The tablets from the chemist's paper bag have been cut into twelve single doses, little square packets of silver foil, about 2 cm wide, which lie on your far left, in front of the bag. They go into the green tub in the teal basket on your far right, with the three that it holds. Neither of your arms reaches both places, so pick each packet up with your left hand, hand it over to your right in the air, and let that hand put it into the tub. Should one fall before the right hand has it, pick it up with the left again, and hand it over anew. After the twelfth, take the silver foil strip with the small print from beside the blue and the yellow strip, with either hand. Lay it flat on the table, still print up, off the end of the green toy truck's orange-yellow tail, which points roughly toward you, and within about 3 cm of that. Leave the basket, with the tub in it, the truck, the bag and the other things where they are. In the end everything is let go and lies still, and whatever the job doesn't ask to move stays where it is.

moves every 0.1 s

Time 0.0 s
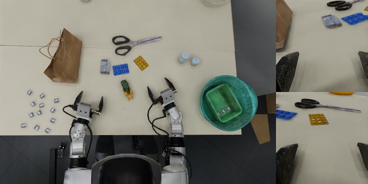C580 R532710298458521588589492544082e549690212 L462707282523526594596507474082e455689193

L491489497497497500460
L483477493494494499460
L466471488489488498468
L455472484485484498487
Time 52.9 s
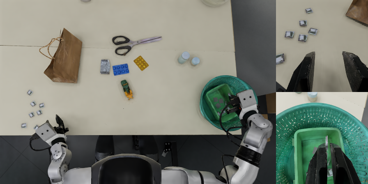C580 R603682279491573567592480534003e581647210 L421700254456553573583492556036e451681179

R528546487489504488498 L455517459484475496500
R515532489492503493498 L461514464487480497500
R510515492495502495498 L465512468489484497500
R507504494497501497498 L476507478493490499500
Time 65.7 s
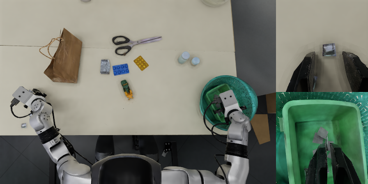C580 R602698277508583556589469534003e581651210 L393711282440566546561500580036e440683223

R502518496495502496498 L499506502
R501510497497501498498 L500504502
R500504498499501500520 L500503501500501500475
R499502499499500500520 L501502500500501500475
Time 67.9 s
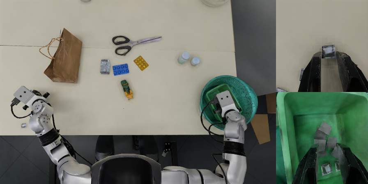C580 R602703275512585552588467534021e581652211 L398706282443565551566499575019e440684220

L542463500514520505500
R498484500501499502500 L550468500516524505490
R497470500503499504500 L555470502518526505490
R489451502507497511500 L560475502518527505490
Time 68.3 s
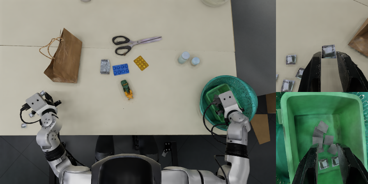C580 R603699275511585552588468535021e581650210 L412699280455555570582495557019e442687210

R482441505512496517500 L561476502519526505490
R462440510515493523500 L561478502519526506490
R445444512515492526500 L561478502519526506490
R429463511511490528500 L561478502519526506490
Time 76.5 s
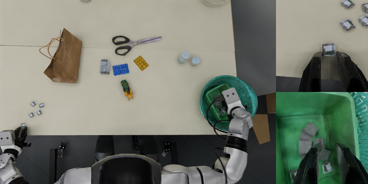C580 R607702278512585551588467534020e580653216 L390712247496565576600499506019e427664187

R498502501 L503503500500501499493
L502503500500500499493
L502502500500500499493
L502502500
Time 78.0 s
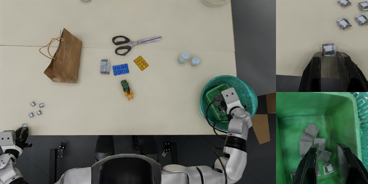C580 R607702278511585551588468534021e580653216 L391712246497565576600498505019e427663187

R497469500503499503500 L521461512505504501490
R488450502508497511500 L540455529512510501504
R479442504512495518500 L552457540517513501500
R458443507514493523500 L562465546520516500490
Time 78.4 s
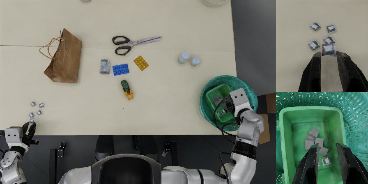C580 R604688277500582557591476535021e581646212 L406700253507558581600497494019e429659181

R440448512515492526500 L565471547520517500490
R424463512512490528500 L570477545520517500504
R419476511509489529500 L572481540519517500500
R419491505502488528500 L575483533519517501490
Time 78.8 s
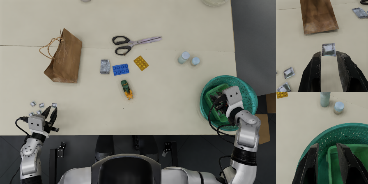C580 R579677281469569565590500543021e581646209 L429693268524538589597499474019e430666184

R418496502499486528500 L578484528518518501490
R421502497493485528500 L581485520518518500504
R424505493490484528500 L583484515519518500500
R428506491487484526500 L584485509519518500490
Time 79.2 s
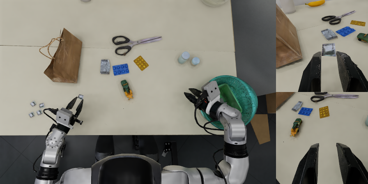C580 R555675282442558557579524556021e581650213 L453690275540522589591504458019e433673188

R432508489485483525500 L586485505519519500490
R436509488484482523500 L587485502519519500504e523530522
R440509488482482522500 L587485500519519499500e527529526
R446510489482483519500 L580486500516517500490
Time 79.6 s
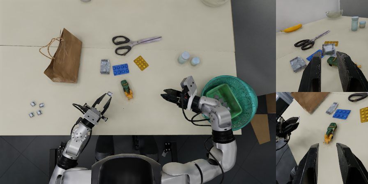C580 R529677280415543531552555565021e577657225 L485685278559501580579516441019e441685198

R451509490483484517500 L574489499514515501490
R458510493488489511500 L560491498509510500504
R463509496492493507500 L550493497505506500500
R470507498496497504500 L530494496503503500490
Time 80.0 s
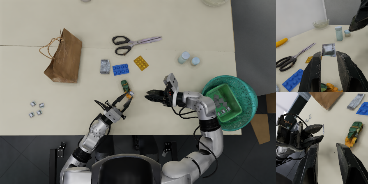C580 R516680278408536516538568563021e572663232 L503683278567495574573522435019e448690205

R475505500498498503500 L516494497502502500490
R481503500 L506494497502501499504
R482501500 L505493498502502499500
R485500500 L505491498503502498490
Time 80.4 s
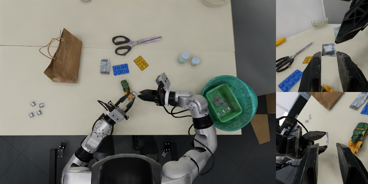C580 R509683279408536515537569562021e568666235 L505684278567496574573522435019e450690206

R487498499 L505491498503502498490
R490498499 L504492498503501498504
R491497498 L502495498
R494495498500498502479 L501497499501500500490
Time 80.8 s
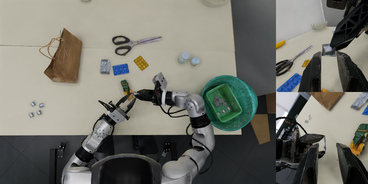C580 R507684279408536515537569562016e567667236 L506682278568494573572523435019e450690206

R496495498500498502479
R497495498500499502490 L500500500500500500504
R498497500
R498497500 L500500500500500500490
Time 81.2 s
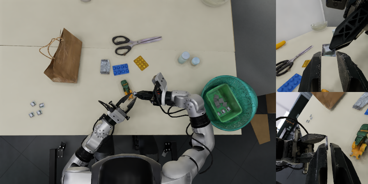C580 R507683279407535514536569563003e567667236 L506682278568494573572523435019e450690206

R498496500
R498496499 L500500500500500500504
R498497499
R498497499 L500500500500501500490
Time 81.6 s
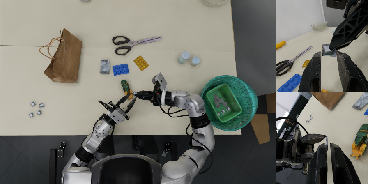C580 R507683279408535514536569562003e567667236 L506682278568494573572523435019e450690206

R498497500
R499498500 L500500500500500500504
R499498499
L500500500500500500490
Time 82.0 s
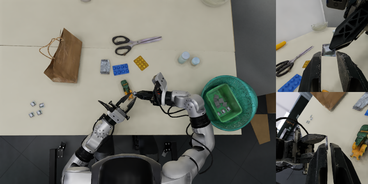C580 R506683279407535514536569562003e567667236 L506682278568493573573523435019e450690206

hold
L500501500500500500514
L500501499500500500511
R507498500500500499498 L486503493498498500507
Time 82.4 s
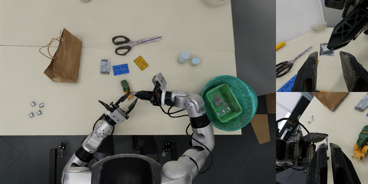C580 R506682279407534514535570563003e568667235 L506682277568494573572523434029e449690205

R516499501501501497498 L471505486497496500500
R526498502504505494498 L451506487492489499500
R532498504506509491498 L439504493489482497500
R541495504510513487498 L429505500486476497500
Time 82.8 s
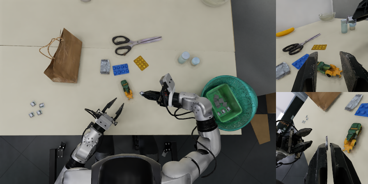C580 R515681279411539522544564563003e572664231 L490686273557503582581514443029e444685194

R546491504513515484498 L424507503484474498500
R554489505515517481498 L421509504483473498500
R557487506515517479498 L420511502482473498500
R564486507515518478498 L420513498482473498500
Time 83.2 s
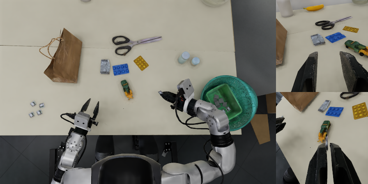C580 R531679280425551541564546561003e578658221 L467689273534518592594504465029e441680186

R569486507515518477498 L420515494481473498500
R576487507514517475498 L420516487481472498500
R580487506512517473498 L420517483480472498500
R585490505509516473498 L421519476480472499500
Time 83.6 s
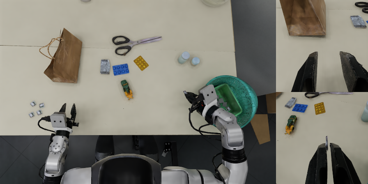C580 R555677280449562560584518551003e581651210 L442695270506538592600496496029e439676183

R588493503506515473498 L422521472480472499500
R589500501502513473498 L428520470481474499500
R589507499498512474498 L433518471483475499500
R575523496495510476498 L443515474486480500500
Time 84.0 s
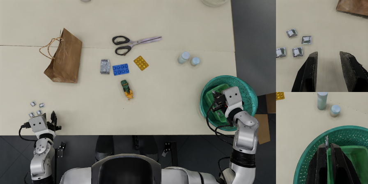C580 R583676281477569568592492539003e581646207 L419702262482558579597495525029e436673182

R562537493491508479498 L451511477489484500500
R541543492491506484498 L468505485494490501500
R529541492491505487498 L481500492497494501500
R518529492493503491498 L489497496499497502500
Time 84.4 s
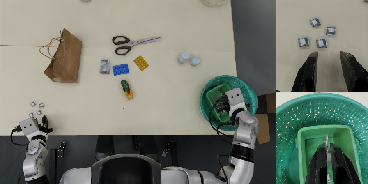C580 R597689280494577564591478535003e581648210 L409706257474565571593497537029e434671183

R512516493495502494498 L491498496499497502500
R510506494497502496498 L491496497500498502500
R509502496498502496498 L491497497500498502500
R509502496498502497498 L493498498
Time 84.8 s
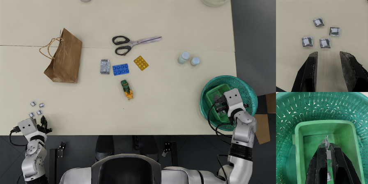C580 R598692279496578562591477535003e581649210 L408706256472565570592498538029e434671183

R509502495498502497498 L496498499
R507501496499502497498 L498499499
R504500498
R502498501
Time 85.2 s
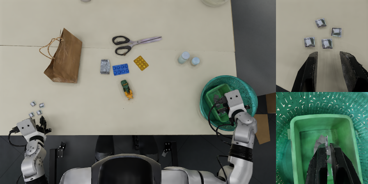C580 R600692278499579561591475533003e581649210 L407705256471565570592498539029e434671183

hold
hold
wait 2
R501504500498500499498 L499506503
R502507501497501498498 L499511506
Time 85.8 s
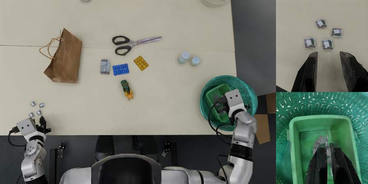C580 R600692279500579561591475534003e581649210 L407706257471565571592498539029e434671183

R502512501496501496498 L498517507499499500500
R503516499495501495498 L499519506
R502518499494501495498 L499517504
R501518498494502496498 L500514501
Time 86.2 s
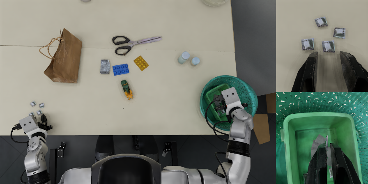C580 R601696280505582558589471534003e581650212 L406711259470565570592499540029e434674186

R501518497494502496498 L500509503
R501517497495502496498 L500505505
R500514499496501496498 L499503506
R499513499496500497498 L499502506
